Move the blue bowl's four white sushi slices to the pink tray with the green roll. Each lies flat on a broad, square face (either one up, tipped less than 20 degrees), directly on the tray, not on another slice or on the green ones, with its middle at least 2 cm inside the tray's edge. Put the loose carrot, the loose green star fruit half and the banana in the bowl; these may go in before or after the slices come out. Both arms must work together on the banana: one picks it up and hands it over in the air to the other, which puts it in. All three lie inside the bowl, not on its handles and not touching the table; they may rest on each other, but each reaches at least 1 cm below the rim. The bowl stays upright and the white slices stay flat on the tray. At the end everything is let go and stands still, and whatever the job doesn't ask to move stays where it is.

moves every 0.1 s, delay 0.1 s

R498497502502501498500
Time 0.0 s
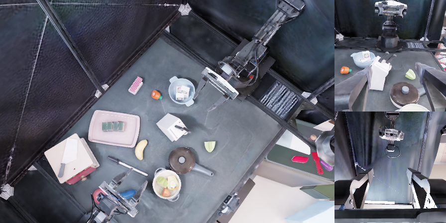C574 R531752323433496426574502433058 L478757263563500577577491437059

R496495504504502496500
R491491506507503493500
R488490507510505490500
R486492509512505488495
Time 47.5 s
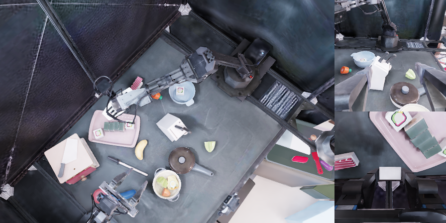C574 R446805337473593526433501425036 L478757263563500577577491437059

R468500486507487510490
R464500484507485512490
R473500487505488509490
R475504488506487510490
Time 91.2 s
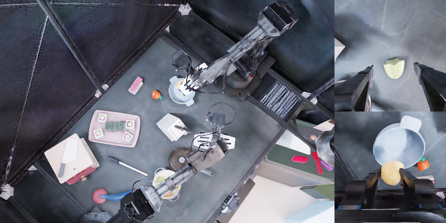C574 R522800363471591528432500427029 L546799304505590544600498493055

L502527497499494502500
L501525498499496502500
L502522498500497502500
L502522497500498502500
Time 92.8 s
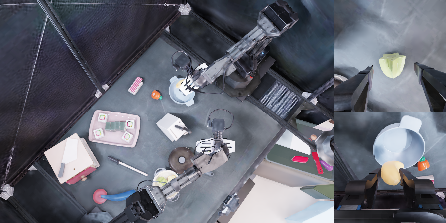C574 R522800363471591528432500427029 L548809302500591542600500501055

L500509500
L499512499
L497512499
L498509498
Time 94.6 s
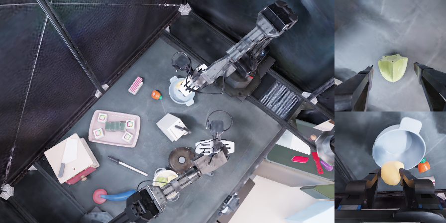C574 R522804363471592527431500427029 L548816301499591542600500502055

R501527498 L500520499
R501527499 L500519500
R501523499 L500516500
R501519499 L500515500
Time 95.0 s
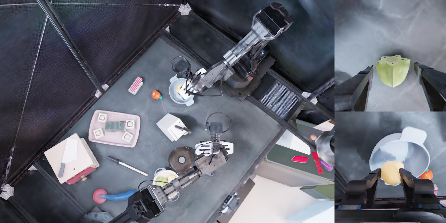C574 R522812363470591527431500427029 L548822301499591542600500503055

R501511498 L499510500
R502506499 L499506499
R501502499501499500514 L499502499
R502502499501499499512
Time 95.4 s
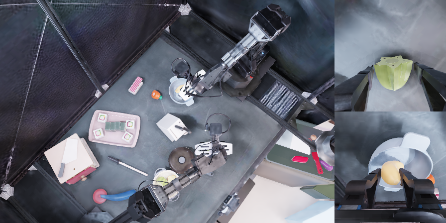C574 R522815363470591528432500427031 L548824301499591542600500503055

R501502499500499499509 L500501501500500500470
R501502499 L500500501500500500470
R499491500500500500500 L499501501500500500481
R498482503500500501500 L500500500500500500484
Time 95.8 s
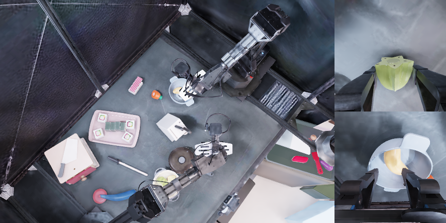C574 R522815363471592528432501427040 L548824301499591542600500503042

R497477516499501502505 L500500500500500500484
R496477527499501502505 L500500500500500500484
R497482531
R499486535 L501494501
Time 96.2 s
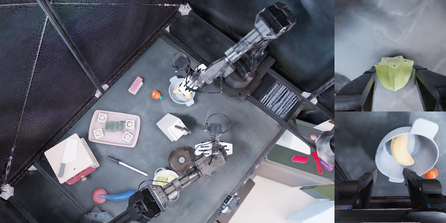C574 R522808370471591528432501427044 L548824301499591542600500503042

R499487537 L502487502501500499490
R499487539 L503483503
R499487539499501501505 L506476502502500497490
R499487540499501501505 L504470503502500497490
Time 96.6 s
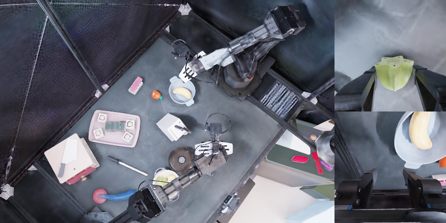C574 R522804383471592528433501426046 L547822301498591542600501504042

R498487538 L505465503502501496490
R498491525 L506469503502501496490
R496489520499502502500 L504472502502501498490
R494488518 L502475501
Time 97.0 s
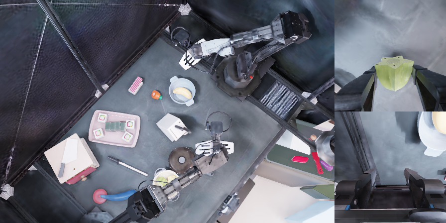C574 R523802393473592528433502426049 L548818301498591542600500504042

R493486521500502504500 L501478501501501499490
R493487517500502504500 L502478502
R493488514500501504500 L502478502501500498490
R493489512500501504500 L502480501
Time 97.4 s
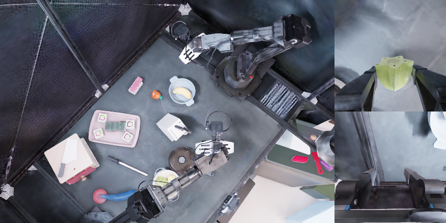C574 R522800399473592528432502427049 L547816301497591541600502504042

R493489508499501504500 L502481501
R494490508500500503500 L504481502
R494491508 L503482502
R495492510 L503483503
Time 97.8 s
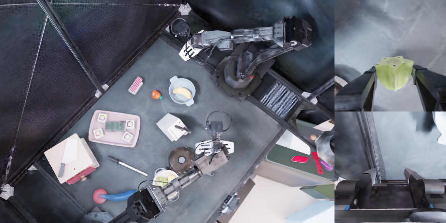C574 R522800401473592528432502426049 L547815301496591541600502504042

R494491511 L504483502
R494492508 L503486502
R493492505 L502491501
R493493502 L500496501
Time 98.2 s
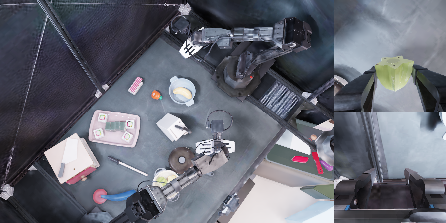C574 R523799404473592528432502427049 L547812301499591542600500503042

R494493502
R494493502
R495495501
R497497501
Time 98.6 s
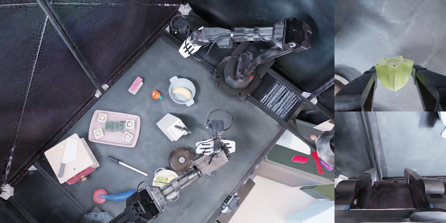C574 R521798404471592528432501427049 L548811301499591542600500503042

R499498501
hold
hold
hold
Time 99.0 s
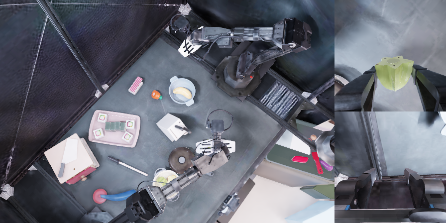C574 R521798404471591528432500427049 L548811301499591542600500503042

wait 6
L500488499500501501490
L499476500500503501490
L498455507502506499490
L495441514504507498490
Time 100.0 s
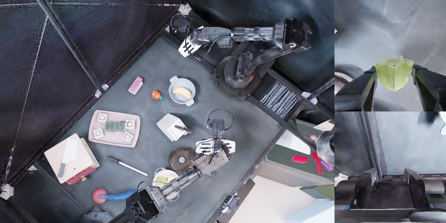C574 R521797404470591528432500427049 L547805301499591542600502499042

L485443530505509498490
L475451545505510498490
L471470550505509498490
L472484547504507498490
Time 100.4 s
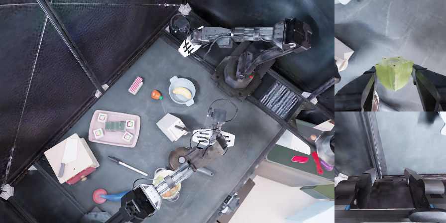C574 R521797404470591528432500427049 L541789312505589546599502485042

L476491542504507497490
L485495527502505498490
L486500527502505498490
L484501530502506498490
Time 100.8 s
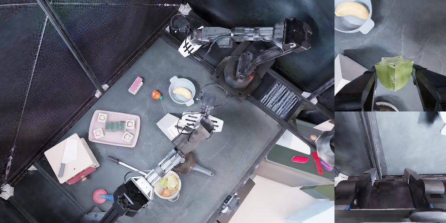C574 R521797404470591528432500427049 L534787324510587548597501477042

L481503537503507498490
L481505531502504498490
L483511531502504498490
L484517531502506499490
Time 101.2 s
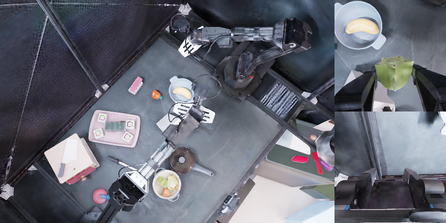C574 R521797404470591528432500427049 L528786334516585551595500469042

L482521535502507499490
L485522528500504499490
L484526528500503499490
L485530528501505499490
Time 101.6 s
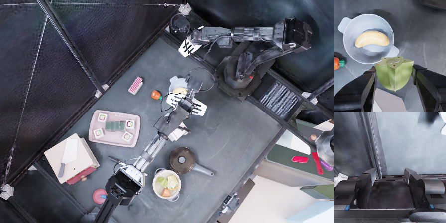C574 R521797404470591528432500427049 L522790343520584551592501462042

L485533530502507498490
L487529524501504498490
L487534522500503498490
L488540521500504499490
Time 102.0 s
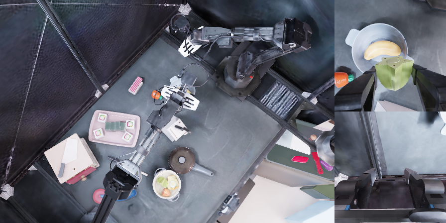C574 R521797404470591528432500427049 L518796352525581552589501455042

L487545521500505499490
L489547514499502499490
L490553508497500500490
L494544502497499500490
